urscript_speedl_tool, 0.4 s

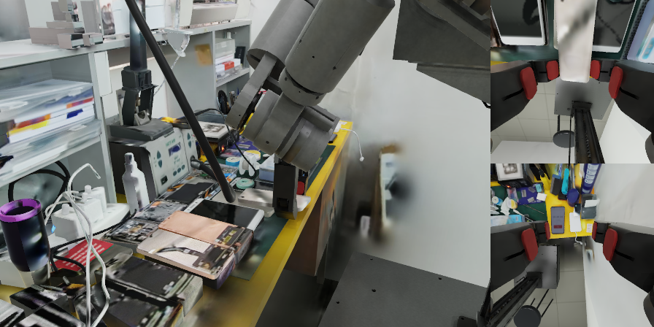R 339 167 1288, -29 95 13, 45 2 89, 106. L 99 420 746, 0 100 0, 37 0 93, 48. Camera 438, 0 39 92, 100 0 0

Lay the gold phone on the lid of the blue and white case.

speedl(in_tool([0.000, 0.000, 0.000, 0.00, 0.00, 0.00]), a=5) # right
rq_move(0) # right
speedl(in_tool([-0.006, -0.001, 0.001, 0.00, 0.00, -0.01]), a=5) # left
rq_move(165) # left
